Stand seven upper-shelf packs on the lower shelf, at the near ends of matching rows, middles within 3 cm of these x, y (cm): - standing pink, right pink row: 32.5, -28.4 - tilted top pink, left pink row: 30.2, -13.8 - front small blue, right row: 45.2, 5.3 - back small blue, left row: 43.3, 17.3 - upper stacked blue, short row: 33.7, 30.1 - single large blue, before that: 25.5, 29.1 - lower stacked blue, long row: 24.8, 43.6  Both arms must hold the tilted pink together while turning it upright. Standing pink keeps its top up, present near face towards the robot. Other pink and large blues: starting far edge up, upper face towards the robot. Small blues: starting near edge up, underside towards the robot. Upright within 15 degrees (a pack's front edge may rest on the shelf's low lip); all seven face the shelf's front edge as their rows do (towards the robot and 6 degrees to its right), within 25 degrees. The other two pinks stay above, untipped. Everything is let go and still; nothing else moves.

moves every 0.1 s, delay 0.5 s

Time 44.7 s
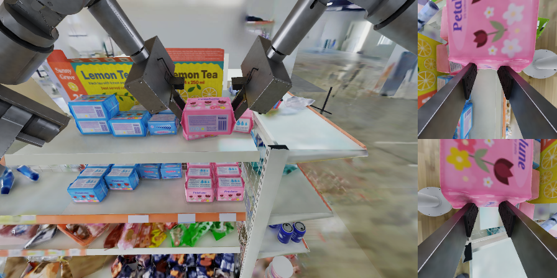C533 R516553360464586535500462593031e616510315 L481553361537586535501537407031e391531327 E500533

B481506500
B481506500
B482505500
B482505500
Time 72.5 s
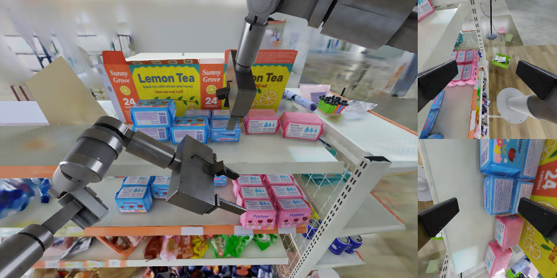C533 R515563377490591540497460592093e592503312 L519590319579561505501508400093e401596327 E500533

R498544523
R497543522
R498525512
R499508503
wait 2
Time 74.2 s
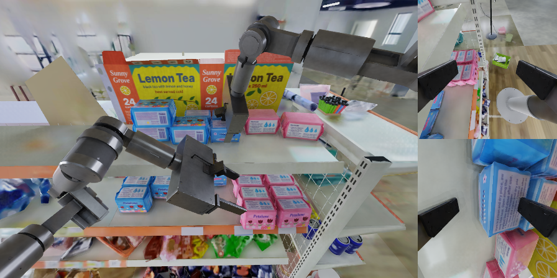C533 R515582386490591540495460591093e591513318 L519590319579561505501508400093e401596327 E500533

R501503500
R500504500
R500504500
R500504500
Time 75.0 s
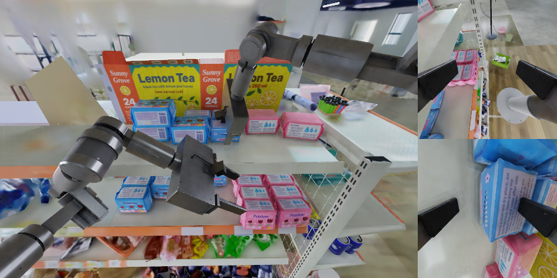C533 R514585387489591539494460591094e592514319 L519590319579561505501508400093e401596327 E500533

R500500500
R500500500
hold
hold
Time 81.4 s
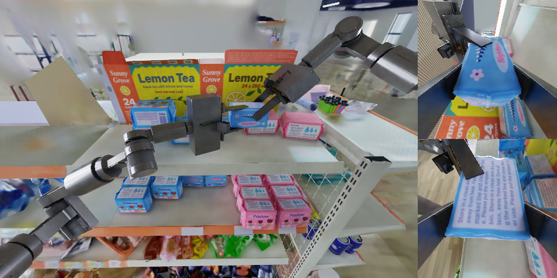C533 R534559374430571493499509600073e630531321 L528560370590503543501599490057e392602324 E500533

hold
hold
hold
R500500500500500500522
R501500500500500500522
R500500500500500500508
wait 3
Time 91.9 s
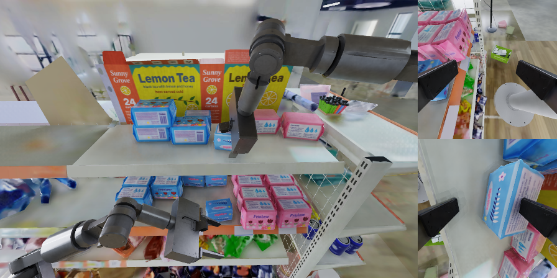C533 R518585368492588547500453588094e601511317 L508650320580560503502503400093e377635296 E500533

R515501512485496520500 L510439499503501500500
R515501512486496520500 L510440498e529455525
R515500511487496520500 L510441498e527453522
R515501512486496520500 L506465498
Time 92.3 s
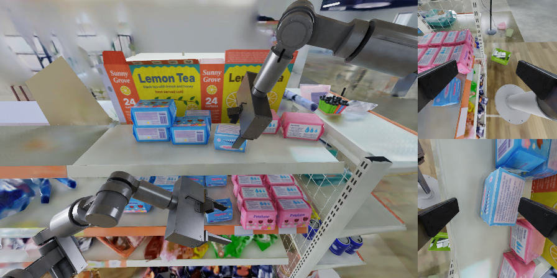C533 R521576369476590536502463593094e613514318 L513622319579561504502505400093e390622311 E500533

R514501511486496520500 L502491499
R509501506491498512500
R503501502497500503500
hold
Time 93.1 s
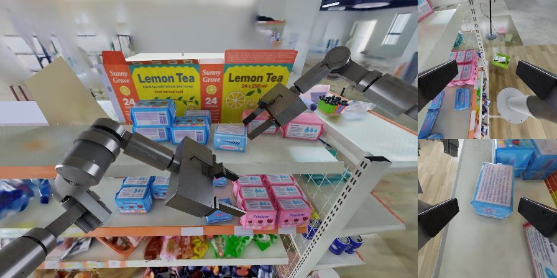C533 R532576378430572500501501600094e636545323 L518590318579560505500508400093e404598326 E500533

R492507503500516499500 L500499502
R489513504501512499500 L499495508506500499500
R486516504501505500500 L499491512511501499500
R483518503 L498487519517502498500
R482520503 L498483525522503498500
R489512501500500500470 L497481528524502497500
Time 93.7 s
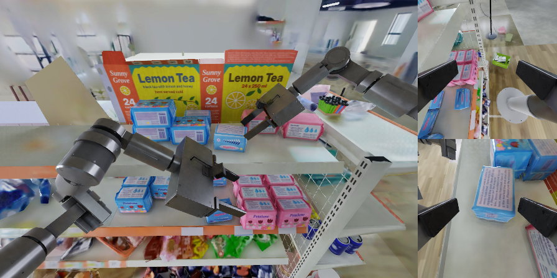C533 R530576377430572503505502600094e636544322 L518590318579561505500508400093e404598326 E500533

R497504500500500500470 L497480529525502497500
R503484499500499500488 L498480529525503497500
R506468497499497500494 L498480529525503497500
R512459494497494500495 L497480528524502497500e490511495
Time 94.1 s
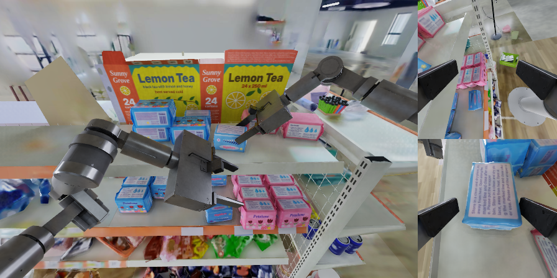C533 R524583379432572512517500599094e637545322 L518586325581557515499528404093e401597326 E500533

R519457491496492500495 L497480528524502497500e490514494
R523455488495490501505 L497480528524502497500
R526455487495488501500 L497481529525502497500
R514475492497493500500 L497481527525503498500
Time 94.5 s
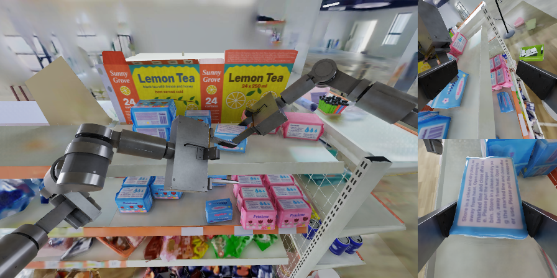C533 R523582379432572511516501599070e635545323 L517577337584545531497561421093e395596327 E500533

R503492497 L497481528524503498500
L497480527524503497500e487513492
L497480528525502497500e487512492
L498490516513501498500
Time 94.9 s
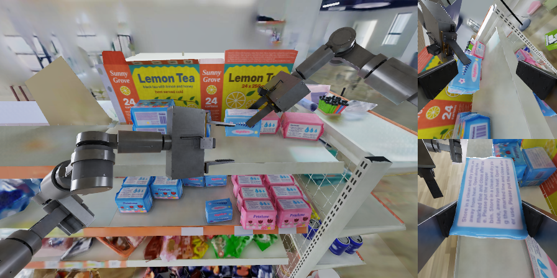C533 R532564376431572497503507600070e632537323 L516568349587527541498586449093e390600324 E500533

L499498504
hold
hold
hold
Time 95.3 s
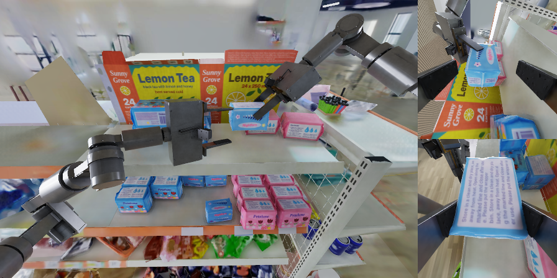C533 R534558374431572493498508600070e629534323 L515561359589510544499598480093e384604322 E500533

L517501507
L533502514500500499500
L534501514
L530500513
L516500507500500500467
L505499500500500500467
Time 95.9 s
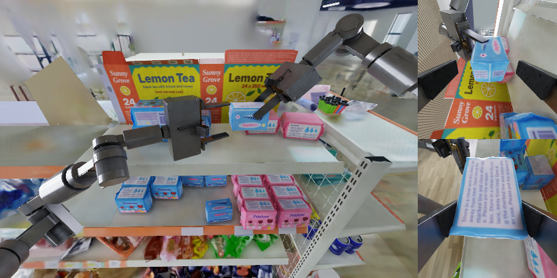C533 R534558374431572493498508600070e629534322 L515559365589504545501600491093e383605321 E500533

L500499500500500500485
L500500500500500500495
hold
hold
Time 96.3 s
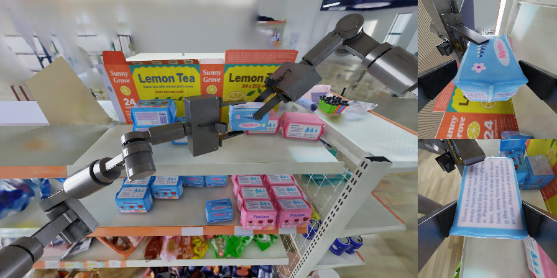C533 R534558374431572493498508600070e629534323 L527560370590503544501600490084e393605323 E500533

hold
L500500500500500500507
hold
hold
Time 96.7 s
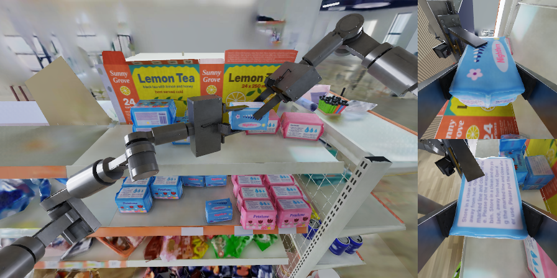C533 R534558374431572493499508600070e629534323 L528561370590504544501600490064e394604323 E500533

hold
R500500500500500500525
R499500500500500500525
R499500500500500500510
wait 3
R518481502
R536462504
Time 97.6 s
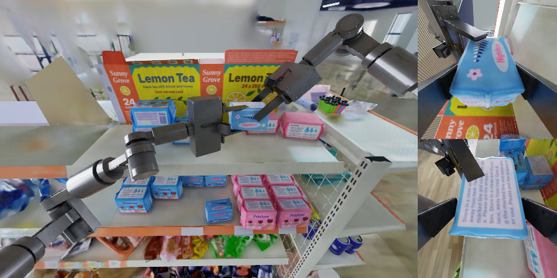C533 R534558374431572493499508600094e629533322 L528561370590504544501600490064e394604323 E500533

R532464503
R522476501
R510489501 L500501487490499502500
R502497500 L500502474480498503500
L500502469477497504500
R499500500500501500500 L500502468476497504500
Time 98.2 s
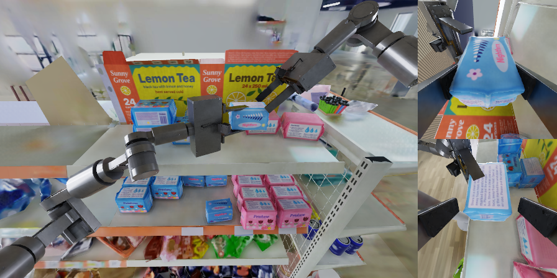C533 R543550375431572493499509600094e629529321 L528561370590504544501600490064e395604323 E500533

R495501499498506500493 L501501467477498504500
R492503497496510500493 L501501467477498504500
R490504496495516499486 L501501467476498504500
R487505495494520499488 L501501467476498504500
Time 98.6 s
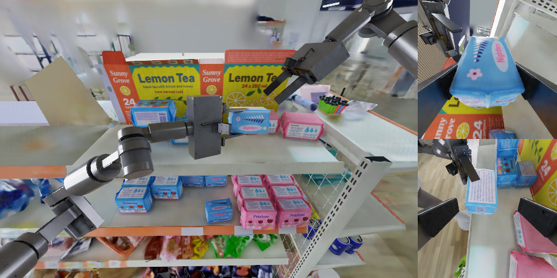C533 R547546376431572493499509600094e628526320 L528561365588512545499597476064e397602324 E500533

R485506494494521499482 L501500467477498504500
R484506494493522498485 L500501467477498504500e508468505
R484506494493523498482 L500502467476498504500e504468505
R484506493493523499486 L500501468477497504500
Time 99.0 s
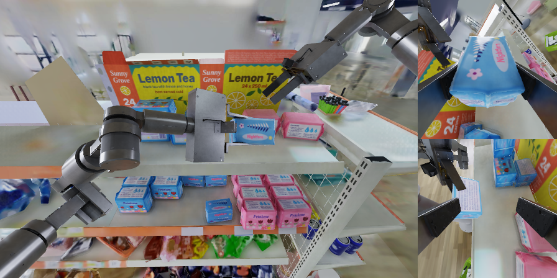C533 R545546374431572496506512599088e631526319 L528563352585533540496582442064e405591328 E500533

R484506494493522499482 L500506471478497504500
R483506494493522498485 L500512472479498503500e500490501
R484505494493523498481e488472490 L497526480484499502500e489505501
R483505493493522498485e484472490 L495536489489499501500
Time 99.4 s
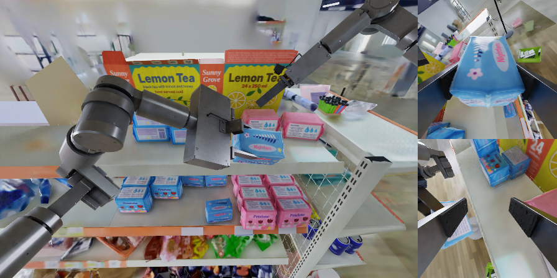C533 R538549372434574509538523590065e639525315 L528563337582550527494555417064e412580330 E500533

R483506493493522498482 L495551496492499501500
R482506492493522498486 L495559499495499501500
R483506492493522498481 L493562500495499500500e478548489
R483506493493522498485 L493561501495499500500e477547486
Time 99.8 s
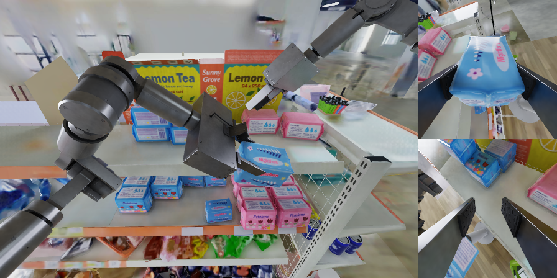C533 R531552369443578524570532564035e637517311 L528567324578561510496522402064e414575331 E500533

R490504495496512499500 L489561502496498500500
R496501498 L485559501496499499500
L476554501497500498500
L468551501498499498500
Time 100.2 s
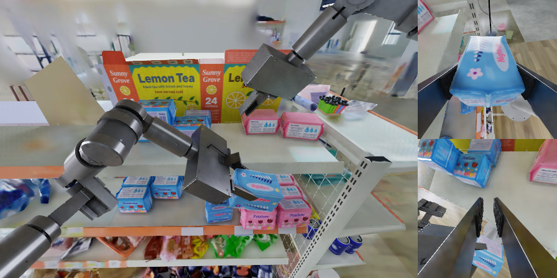C533 R524555366455583532588535532008e629506308 L526588322577563505497511401064e408590328 E500533

L462548501499499497500
L459546501500500497500
L456547502499499497500e453537453
L457546502499499497500e456533450
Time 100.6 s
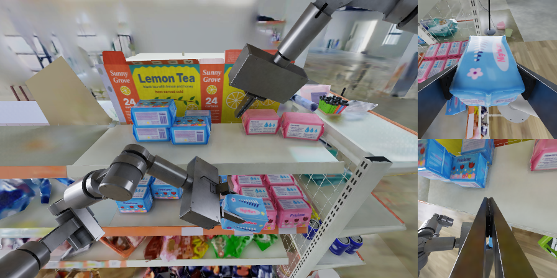C533 R520555365461585535592535517000e621501307 L520614322578563502498506400064e396610320 E500533

L458544504499499497500
L459543507499498496500
L464537520499496495500
L469531531499495493500
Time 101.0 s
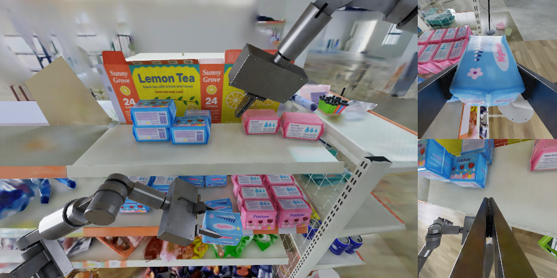C533 R520555365461585535592535517000e621501307 L504634323580560503499506400064e377627304 E500533

L476524542499493492500
L481520549499492492500e500507489
L487515550500495494500
L493511547499497496500
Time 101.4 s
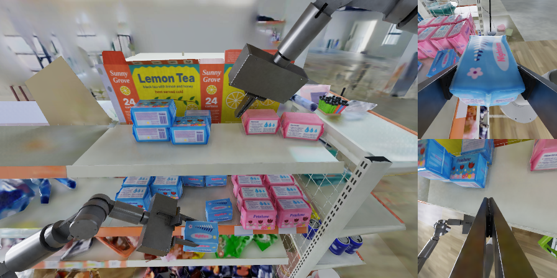C533 R520555365461585535592535517000e621501307 L487652326584555504501506400064e360636286 E500533

L498509541
L500507537
L502508525
L502509516
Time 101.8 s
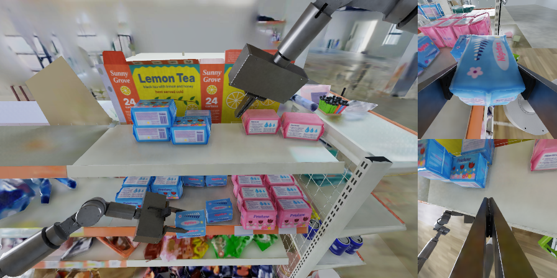C533 R520555365461585535592535517000e621501307 L477662345588546512510506401064e355638279 E500533

L501511507
L500513503
L500508501
hold
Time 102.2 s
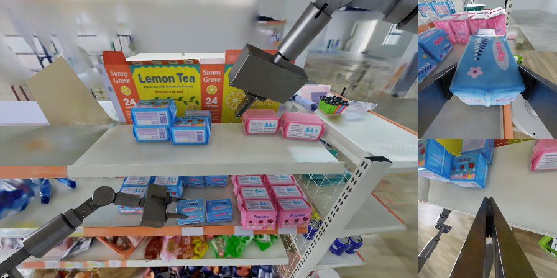C533 R520555365461585535592535517000e621501307 L476667361589544514513505401064e361637286 E500533

hold
hold
L501500500500500500529
L500500500500500500529
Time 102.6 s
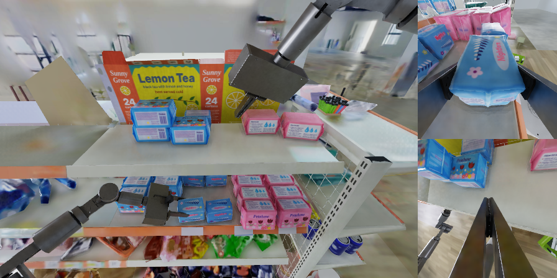C533 R520555365461585535592535517000e621501307 L476671365589544513512505401064e364637288 E500533

L500500500500500500512
hold
hold
hold
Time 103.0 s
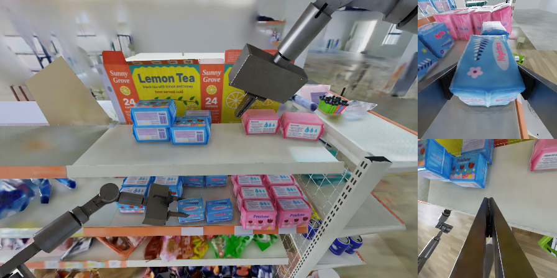C533 R520555365461585535592535517000e621501307 L476671365589544513513505401072e364638288 E500533

L495487498500500498500
L491475496500500495500
L492479479500500496500
L495488461
L498496450
L500499447500500502500
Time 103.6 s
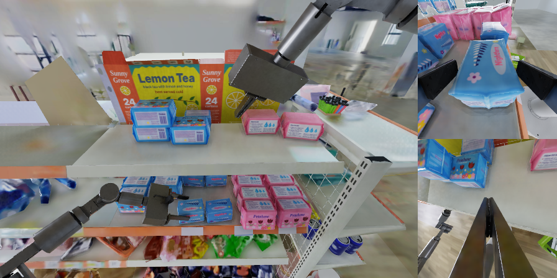C533 R520555365461585535592535517000e621501307 L476670365589543513512505401093e363638287 E500533

L505500456499500507500
L509499467498500512500
L513497481498501518500
L517496492498502522500
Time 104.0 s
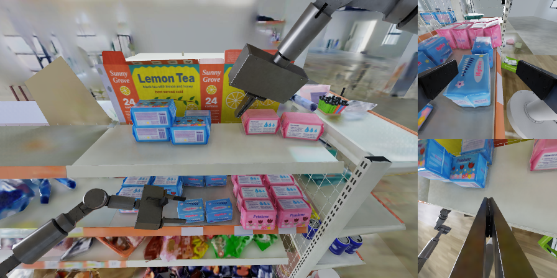C533 R520555365461585535592535517000e621501307 L474661354591539513513505401093e357639280 E500533

L520494498498502523500
L521494499498501523500e551478559
L519494499498499521500e553478550
L517495499498498519500
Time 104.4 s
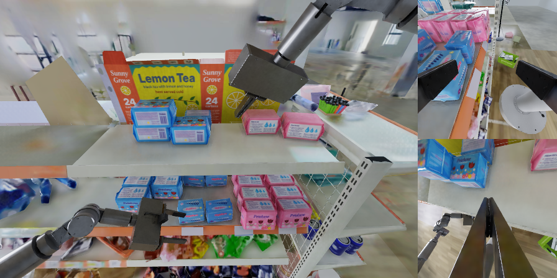C533 R520555365461585535592535517000e621501307 L476662336585551512513502401093e353638277 E500533

L510498502499492512494
L506499504501486506494
L500504505502481501490
L496506506504479498492
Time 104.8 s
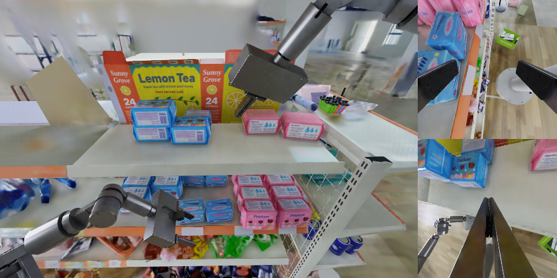C533 R520555365461585535592535517000e621501307 L484660334564577507511500401093e368631297 E500533

L494507506504478496490
L494506506504477496491e512531469
L494507505504477496489e517532467
L495507504504477496492
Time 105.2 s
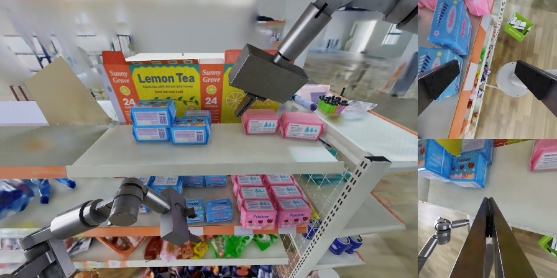C533 R520555365461585535592535517000e621501307 L488660335549586515527501404086e382627306 E500533

L494507505504476496490
L495506505504477496491
L494507505504477496489
L494507505504477496492e527520466
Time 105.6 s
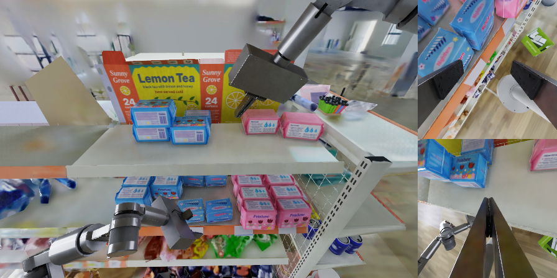C533 R520555365461585535592535517000e621501307 L485662339545583534555505416075e384636297 E500533

L494506505504477496490e529518466
L495507504504476496491
L495508509504479496490
L495509512503482497493
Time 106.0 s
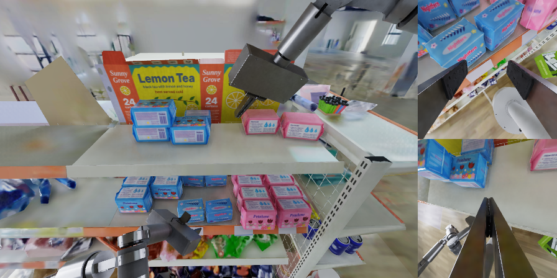C533 R520555365461585535592535517000e621501307 L482665341533577555583504444059e393647284 E500533

L497513528502489498500
L500516541501496499500
L498509542
L500502538
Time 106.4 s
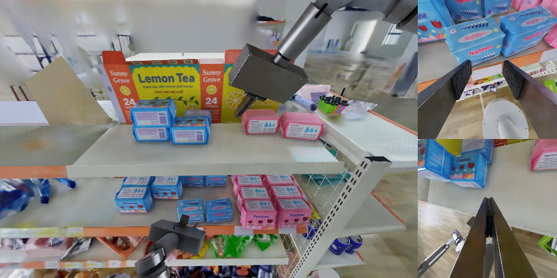C533 R520555365461585535592535517000e621501307 L480668344516571568597501476046e404653273 E500533

L500499537
L500498536
L500498536e498485526
L500499537e498484527
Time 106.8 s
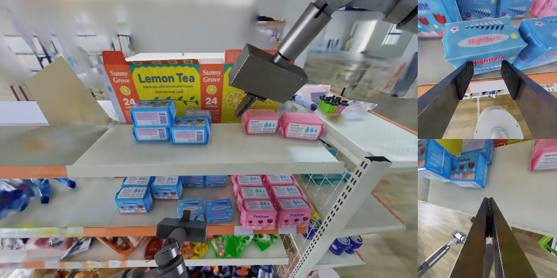C533 R520555365461585535592535517000e621501307 L479674356507570571600500490042e408652274 E500533

L501498537
L500499536
L500496496
L501494456
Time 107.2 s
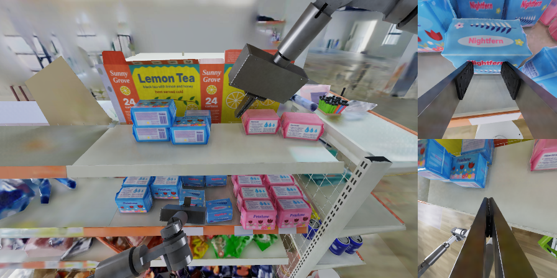C533 R520555365461585535592535517000e621501307 L478674371507570571600499490042e407648283 E500533

L501498441
L500497442e496515476
L507497447e503511480
L514497454
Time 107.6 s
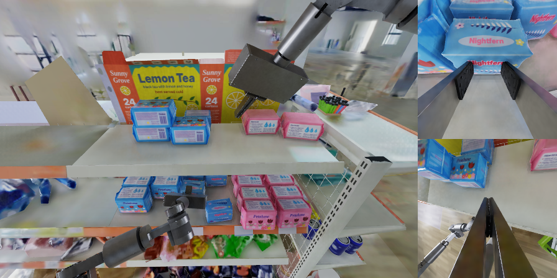C533 R520555365461585535592535517000e621501307 L478675385507570571600500491042e407642292 E500533

L530497465
L541497474
L551496481
L556496486e546484506
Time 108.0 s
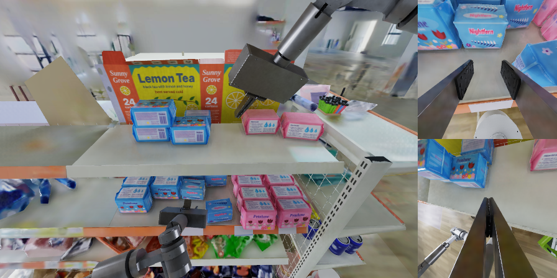C533 R520555365461585535592535517000e621501307 L479671362507569572600499491042e408648282 E500533

L546501502e533482515
L532507518
L515509531
L504508538
